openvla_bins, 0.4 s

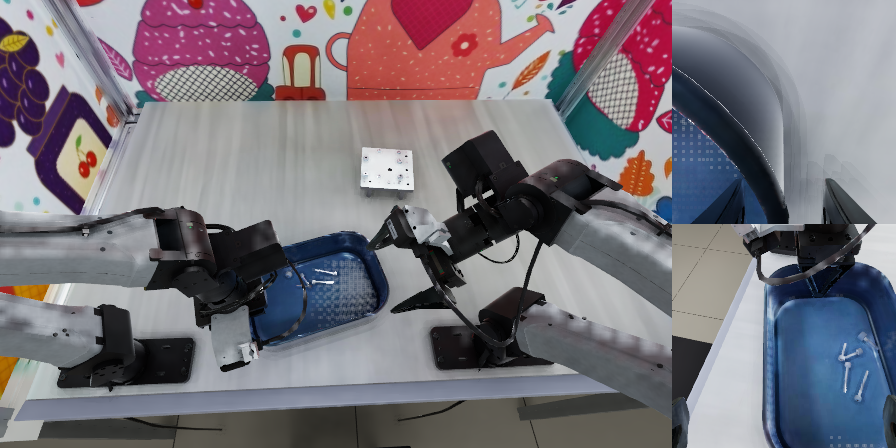R 73 72 488, -80 50 33, -29 -81 52, 97. L -153 149 584, 5 51 86, -95 29 -11, 38. Camera 609, 3 -53 -85

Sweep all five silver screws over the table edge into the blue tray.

128 128 128 128 128 128 254 125 104 93 128 127 127 101
